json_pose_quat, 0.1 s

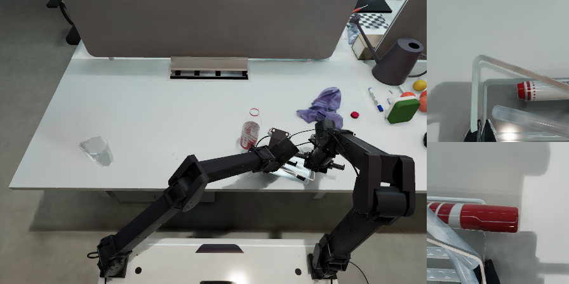R 322 -339 15, 15 -6 -99, -34 -94 1, 2. L 387 -205 14, 65 -24 -73, -36 -93 -2, 2. Camera -123 20 841, 56 0 -83, 1 -100 1
{"right": {"position": [0.322, -0.339, 0.015], "rotation": [0.017, 0.982, -0.170, 0.078], "gripper": 0.002}, "left": {"position": [0.387, -0.205, 0.014], "rotation": [0.060, 0.912, -0.174, 0.366], "gripper": 0.002}}

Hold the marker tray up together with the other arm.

{"right": {"position": [0.322, -0.339, 0.013], "rotation": [0.017, 0.982, -0.172, 0.078], "gripper": 0.000}, "left": {"position": [0.387, -0.206, 0.012], "rotation": [0.061, 0.912, -0.175, 0.366], "gripper": 0.000}}
